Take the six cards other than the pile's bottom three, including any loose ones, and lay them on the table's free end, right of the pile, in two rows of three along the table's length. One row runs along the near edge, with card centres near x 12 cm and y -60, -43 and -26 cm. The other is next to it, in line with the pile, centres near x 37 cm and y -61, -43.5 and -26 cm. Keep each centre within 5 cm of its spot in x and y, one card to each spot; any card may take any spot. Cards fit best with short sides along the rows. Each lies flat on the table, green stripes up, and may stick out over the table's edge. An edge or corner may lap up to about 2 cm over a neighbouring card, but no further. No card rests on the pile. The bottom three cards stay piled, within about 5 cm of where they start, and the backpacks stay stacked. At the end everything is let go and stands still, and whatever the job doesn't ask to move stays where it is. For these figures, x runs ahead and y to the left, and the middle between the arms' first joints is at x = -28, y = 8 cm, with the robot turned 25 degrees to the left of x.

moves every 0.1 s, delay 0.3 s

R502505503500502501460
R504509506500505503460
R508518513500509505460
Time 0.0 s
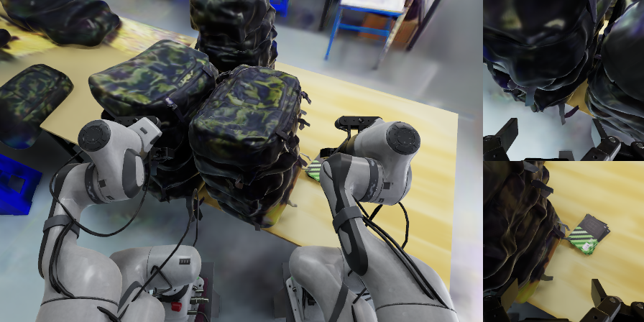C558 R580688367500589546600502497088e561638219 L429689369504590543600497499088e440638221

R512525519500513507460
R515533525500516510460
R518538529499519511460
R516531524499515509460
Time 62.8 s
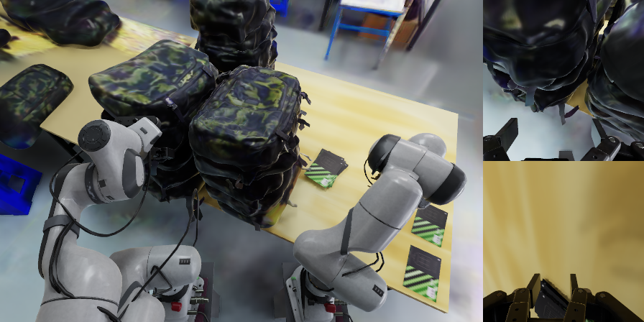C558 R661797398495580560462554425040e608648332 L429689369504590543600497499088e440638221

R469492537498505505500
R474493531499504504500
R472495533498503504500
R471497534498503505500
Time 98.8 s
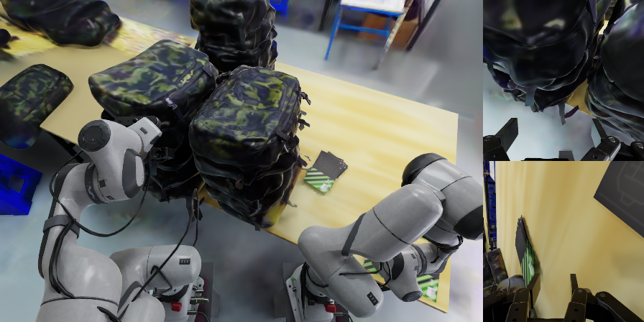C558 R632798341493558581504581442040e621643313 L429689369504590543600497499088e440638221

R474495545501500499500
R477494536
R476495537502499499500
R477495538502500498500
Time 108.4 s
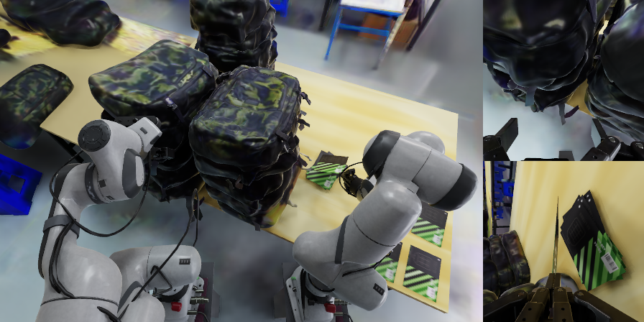C558 R618775398481558579513582444003e595628320 L429689369504590543600497499088e440638221

hold
hold
hold
R501502500
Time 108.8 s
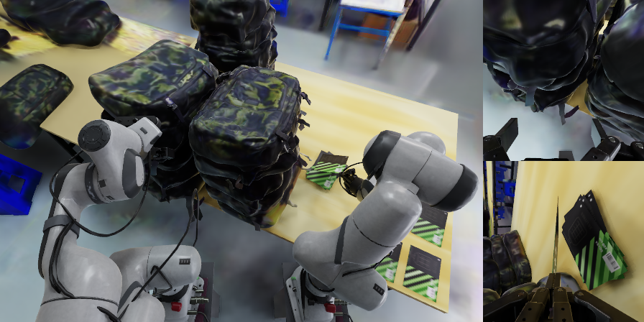C558 R617774398480557580513582444003e595628319 L429689369504590543600497499088e440638221

R501502500
R501502500
R501502500
R501502493
R501502485
R501501471500501500497
R501500460
R501498467
R500494464
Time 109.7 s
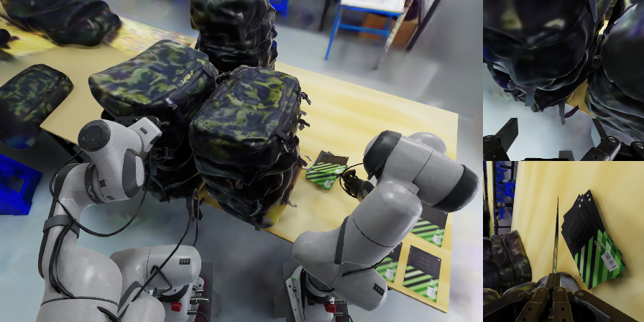C558 R618775396480557580512582444003e595628319 L429689369504590543600497499088e440638221

R500492462501500497497
R499491458
R499490454
R499490452501501498497
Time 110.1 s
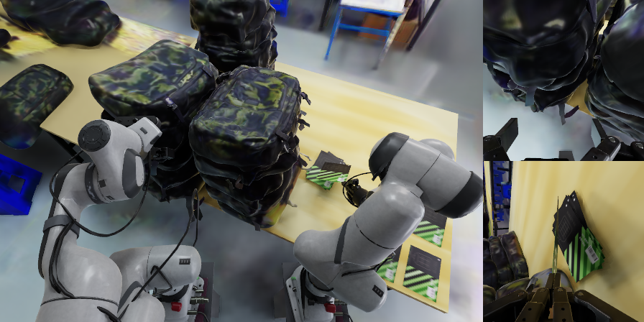C558 R619777384481558580511582443003e597627316 L429689369504590543600497499088e440638221

R500490451
R499490465
R499490466
R499491464
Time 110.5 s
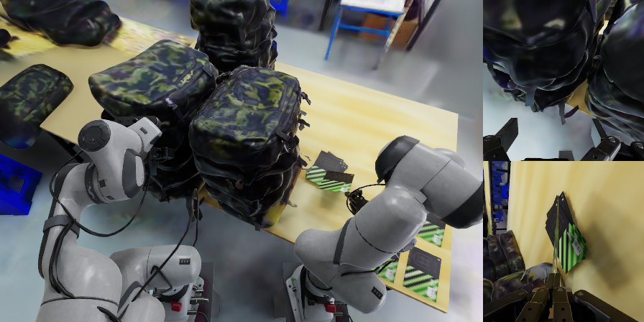C558 R620777372482558579510581443003e598625311 L429689369504590543600497499088e440638221

R500492458
R501492468501501497497
R502492466501501497497
R500492464501501497497
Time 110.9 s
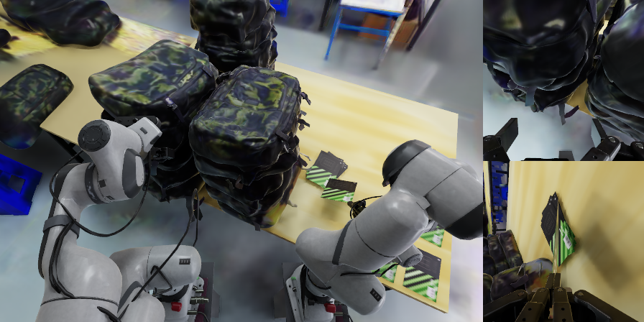C558 R620776360482558579510581443003e600624306 L429689369504590543600497499088e440638221

R500492458
R502492468502500497497
R503492466502501497497
R502493464502501497497
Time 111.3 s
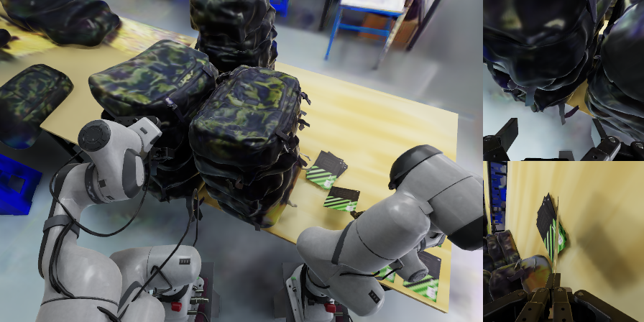C558 R621776349483558579509581442003e601623302 L429689369504590543600497499088e440638221

R502494458
R502494468
R503494466
R503496464
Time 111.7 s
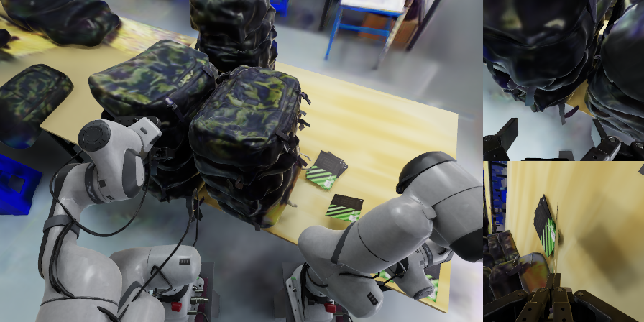C558 R621776336484558580508582443003e603622296 L429689369504590543600497499088e440638221

R503497459500500498497
R504505459
R505514460
R505529470
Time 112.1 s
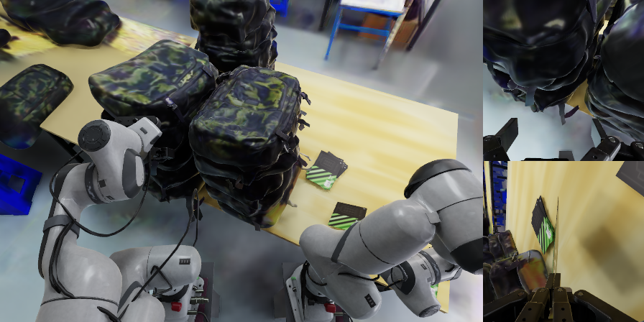C558 R622775326484557580508582443003e604622292 L429689369504590543600497499088e440638221

R505543477
R504539486
R505544488
R507547489
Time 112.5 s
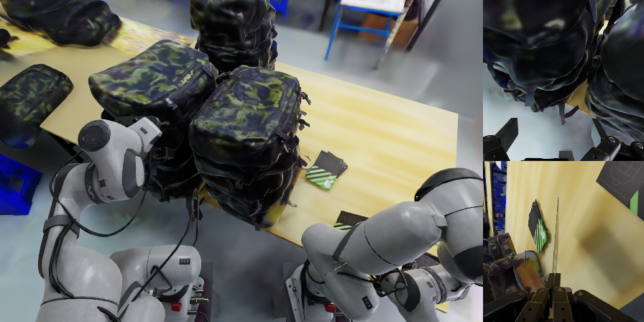C558 R622777315487557581508582443003e609625289 L429689369504590543600497499088e440638221

R509550487
R510551486
R509544488
R508544490
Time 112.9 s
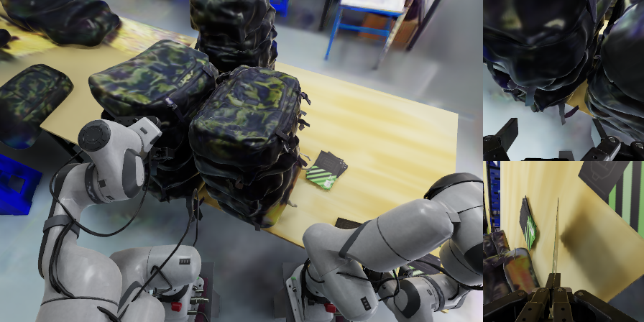C558 R622787311485557581508582444003e620635292 L429689369504590543600497499088e440638221

R508541493498500498496
R507539495498500498495
R507534497498500498495
R507532497498499497495
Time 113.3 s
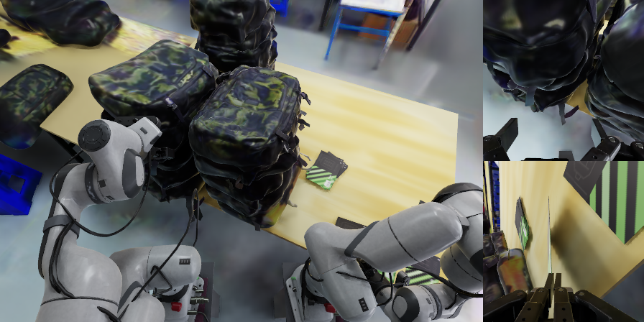C558 R623795307485555582507583445005e629645292 L429689369504590543600497499088e440638221

R507529497497499497494
R507527498497499497494
R507526498497500498494
R506525498498500498493
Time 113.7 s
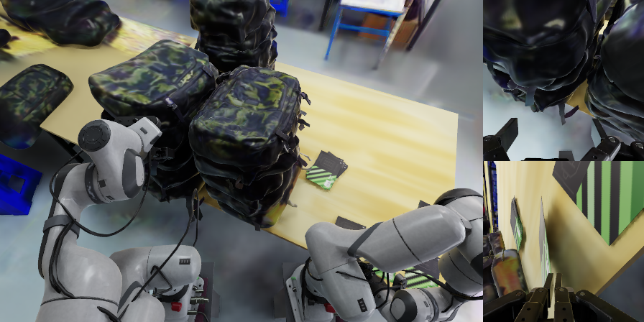C558 R623801306485555582507583445007e634651292 L429689369504590543600497499088e440638221

R506525498498500498493
R506524498498500497493
R506522499497500497493
R506519499497500497493
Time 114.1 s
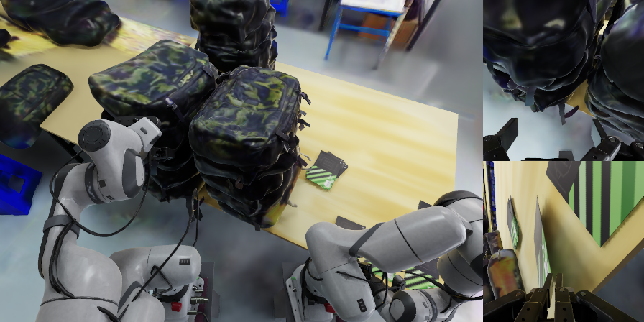C558 R623804306485555582507583445007e636654292 L429689369504590543600497499088e440638221

R507516500497500497493
R507515500497500497493
R507514500497500497493
R507514500497500497493
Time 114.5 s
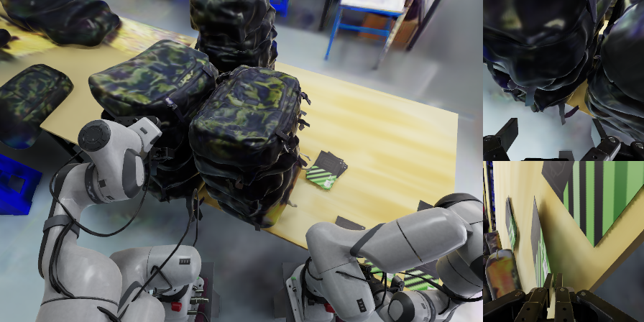C558 R623806305485555582507583445008e637657291 L429689369504590543600497499088e440638221

R506513499497500498493
R504511497
R503507497
R501504497
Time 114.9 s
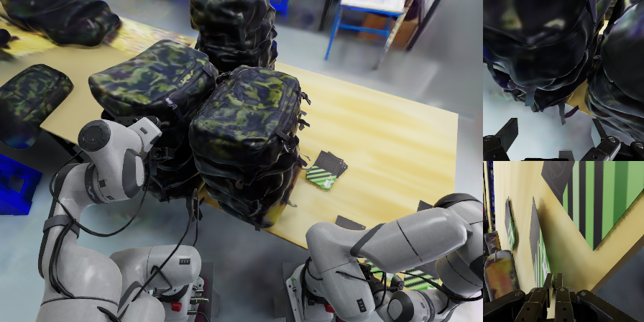C558 R624807306486555582509583445008e637658292 L429689369504590543600497499088e440638221

R501501498
R500499498
R500499498
R500499498
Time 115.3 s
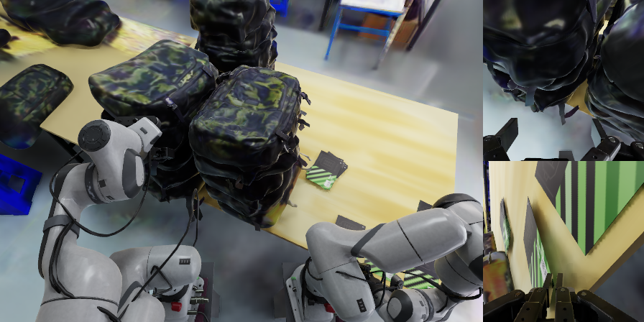C558 R625810306486557581509582444009e638659292 L429689369504590543600497499088e440638221

R500498498
R500498498
R500498498
R500498499
R500498499
R499498499
R500496497500500500532
R500493495500500500531
R500491494501500500531
R501487496503500500521
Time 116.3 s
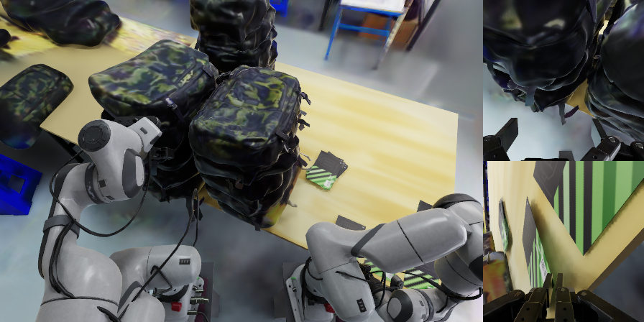C558 R625810305486558581509582443009e638659292 L429689369504590543600497499088e440638221

R501485494503499500513
R501483490504499500500
R501480489504498501500
R502477489505499501500
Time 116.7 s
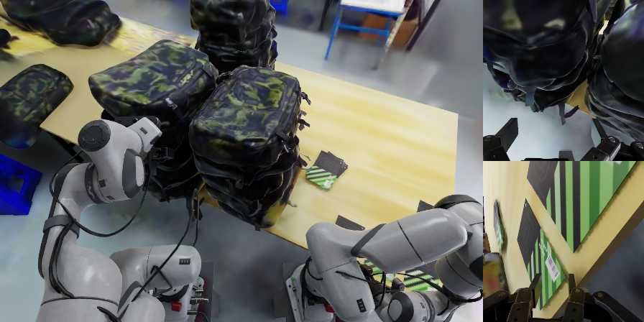C558 R625811302487560579509580441038e638659291 L429689369504590543600497499088e440638221

R502467493505499501500
R502457497506500501500
R500449511506500501500
R498444523507501502500
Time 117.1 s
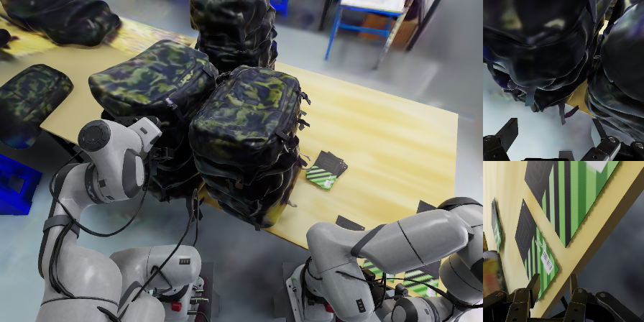C558 R626810296487562578510579439040e637657289 L429689369504590543600497499088e440638221

R494452541507501502500
R491462555506501502500
R489473560505500502500
R489482563504501502500
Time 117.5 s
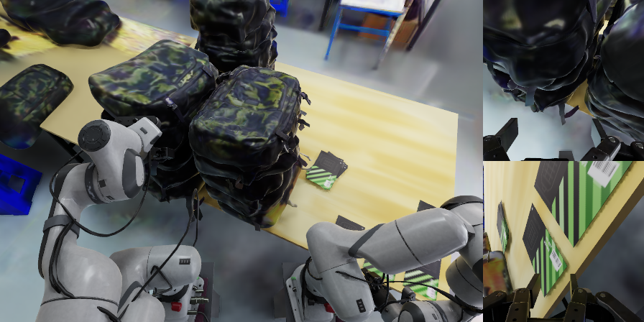C558 R628801294488561578511579439040e633650288 L429689369504590543600497499088e440638221

R489489562503501503500
R490491561503502502500
R491491548503501502500
R492491547502501502500
